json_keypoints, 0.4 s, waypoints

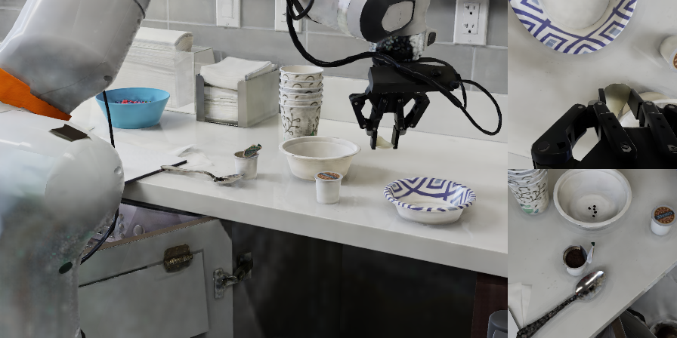R 766 -97 97, 21 14 -97, -57 82 0, 35. Camera -520 -567 491, 82 47 -31, 50 -87 0
{"arm": {"points": [740.8, -113.6, 212.9, 781.4, -119.6, 96.8, 750.1, -74.1, 96.6]}}

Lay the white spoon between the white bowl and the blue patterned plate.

{"arm": {"points": [768.1, -132.4, 139.4, 798.6, -123.0, 23.3, 787.7, -106.2, 23.5]}}
